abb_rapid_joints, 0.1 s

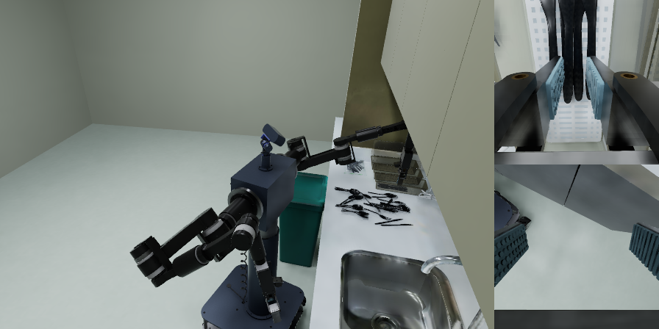R joints 42 -16 -121 98 115 -24, 344 -493 63, 27 2 -96, 63 -76 16, 84. L joints -21 55 -14 98 -110 11, 579 631 40, -1 0 -100, -20 98 0, 21. Torso joints 97. Base. Head 47 35. Camera 633 -1166 1005, -44 76 -47, 86 50 0
T_ROB_R: MoveAbsJ [42.2,-16.4,-121.0,98.3,115.5,-23.9], vmax, fine, tool0;
T_ROB_R: g_MoveTo 84.4;
T_ROB_L: MoveAbsJ [-21.2,55.5,-13.9,97.8,-110.4,10.5], vmax, fine, tool0;
T_ROB_L: g_MoveTo 20.9;
Set_torso [97.3];
Set_base [0.0,0.0,0.0];
Set_head [46.7,34.9];

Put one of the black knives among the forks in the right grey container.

T_ROB_L: MoveAbsJ [-21.3,56.4,-12.4,98.2,-110.5,11.3], vmax, fine, tool0;
T_ROB_L: g_MoveTo 22.2;
